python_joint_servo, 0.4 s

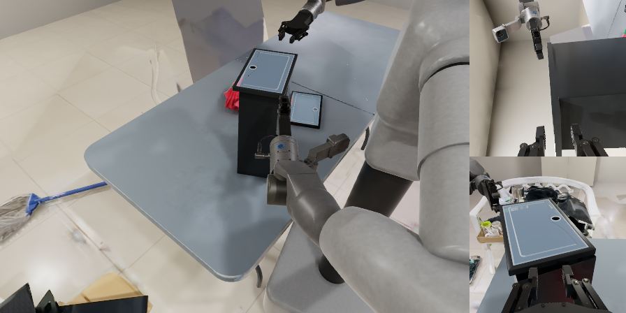R joints 54 79 -74 -89 75 -17 71, 375 -213 366, 11 98 -14, 99 -11 0, 29. L joints 66 87 -21 -128 44 -19 34, 282 83 339, 36 -93 0, 0 0 -100, 30. Camera 129 663 770, 30 -63 -72, -90 -43 0
right.servo_j([0.941, 1.384, -1.284, -1.551, 1.308, -0.297, 1.245])
right.gripper.move(0.029)
left.servo_j([1.146, 1.516, -0.367, -2.241, 0.774, -0.324, 0.588])
left.gripper.move(0.030)

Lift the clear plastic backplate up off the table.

finish()
